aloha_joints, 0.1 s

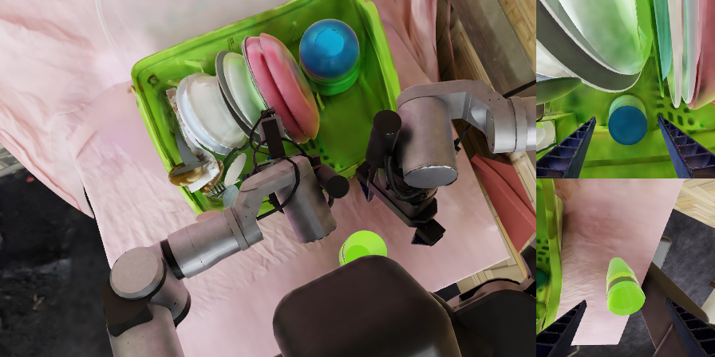R joints -102 -92 81 -136 -117 80 49, 193 -214 251, -18 0 -98, -95 -27 18, 100. L joints -76 14 -68 -90 39 89 10, 393 -98 110, 47 -8 -88, -18 -98 0, 79. Camera 134 48 1278, 20 -10 -97, -44 -90 0
[-1.333, 0.239, -1.179, -1.571, 0.685, 1.559, 0.174, 0.77, -1.772, -1.611, 1.416, -2.370, -2.050, 1.400, 0.855, 0.97]

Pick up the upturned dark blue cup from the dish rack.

[-1.368, 0.252, -1.225, -1.570, 0.721, 1.523, 0.144, 0.37, -1.772, -1.611, 1.416, -2.370, -2.050, 1.400, 0.855, 0.97]
